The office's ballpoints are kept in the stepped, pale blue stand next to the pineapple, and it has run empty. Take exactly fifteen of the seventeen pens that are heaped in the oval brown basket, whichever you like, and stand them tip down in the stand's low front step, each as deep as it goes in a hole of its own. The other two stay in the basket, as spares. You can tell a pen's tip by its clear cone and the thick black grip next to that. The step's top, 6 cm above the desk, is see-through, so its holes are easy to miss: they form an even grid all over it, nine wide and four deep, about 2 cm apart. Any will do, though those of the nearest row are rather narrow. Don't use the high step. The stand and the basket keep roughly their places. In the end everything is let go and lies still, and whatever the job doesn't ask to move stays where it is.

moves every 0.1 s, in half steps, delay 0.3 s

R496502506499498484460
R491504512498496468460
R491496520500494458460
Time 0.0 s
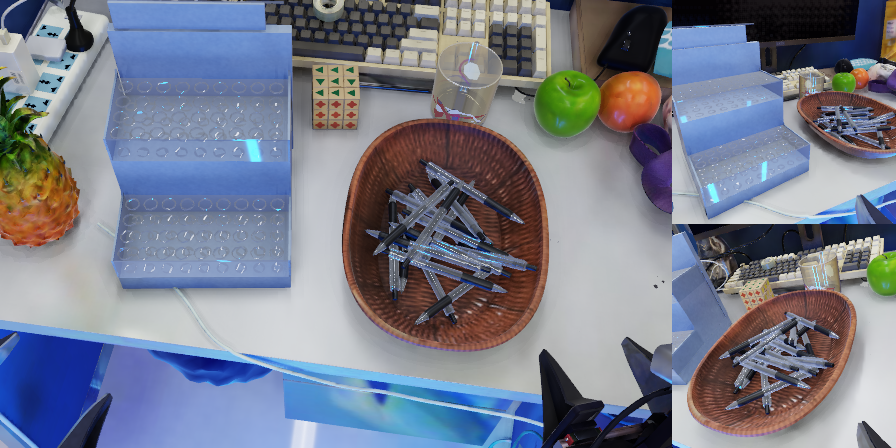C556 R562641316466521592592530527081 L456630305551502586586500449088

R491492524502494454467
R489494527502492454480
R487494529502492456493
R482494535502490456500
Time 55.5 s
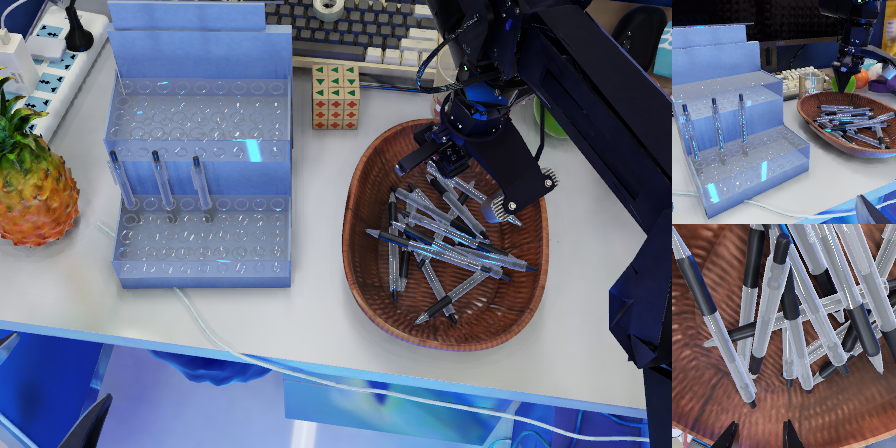C556 R540653374497599514415505448020 L456630305551502586586500449088

R515504485488514499500
R509502486492506500500
R505500488494502500500
R504500490
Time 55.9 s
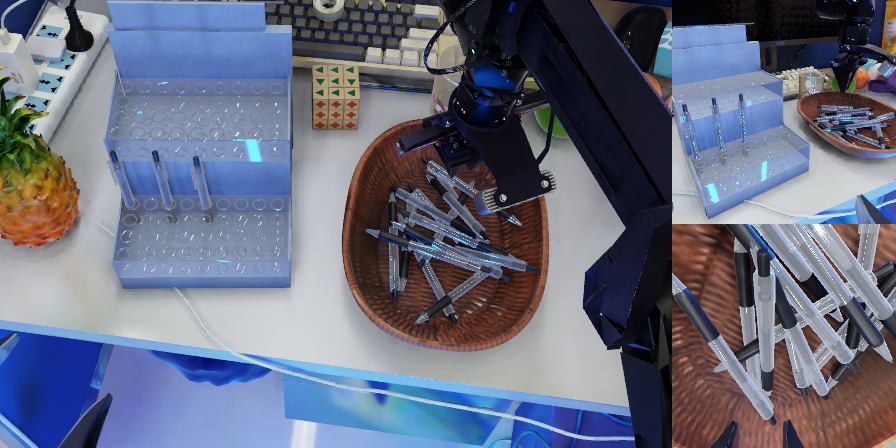C556 R542654374498600507407501462020 L456630305551502586586500449088

R504500490
R504502490
R504502492
R504502496
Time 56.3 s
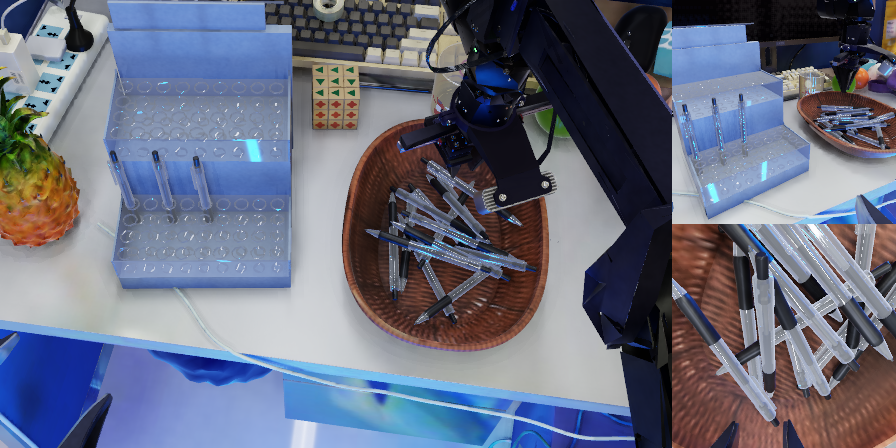C556 R542653374498600506407500463020 L456630305551502586586500449088

hold
hold
hold
hold
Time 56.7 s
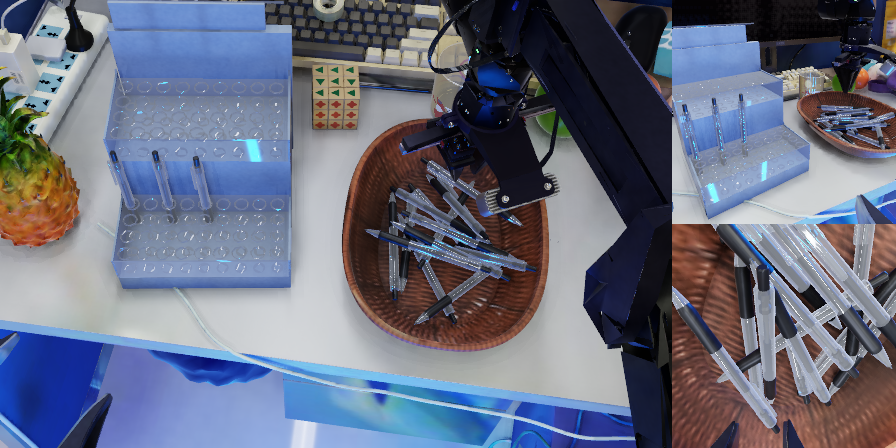C556 R543654373498600505407500463020 L456630305551502586586500449088

R502514502
R506528504
R504540508
R501542510
R499536510
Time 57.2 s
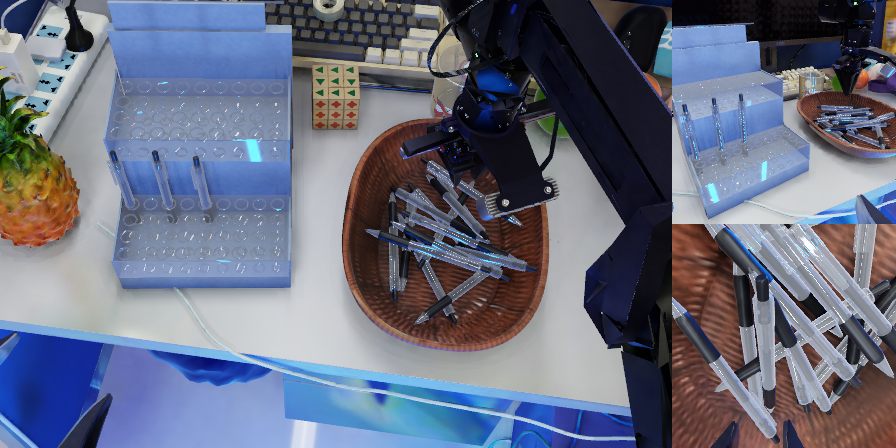C556 R543658372499600502407500463020 L456630305551502586586500449088

R497528510
R497518510
R497512510
R498508508
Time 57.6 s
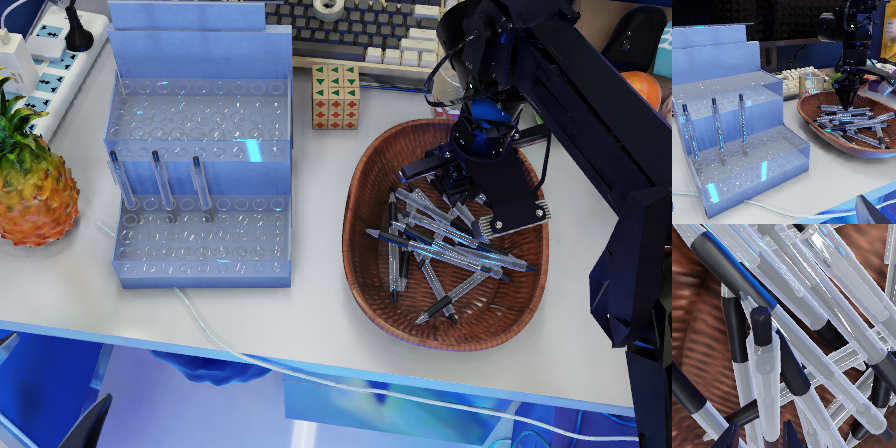C556 R544667373499600502407500464020 L456630305551502586586500449088

R498508506
R498506504
R500506502
R500504502
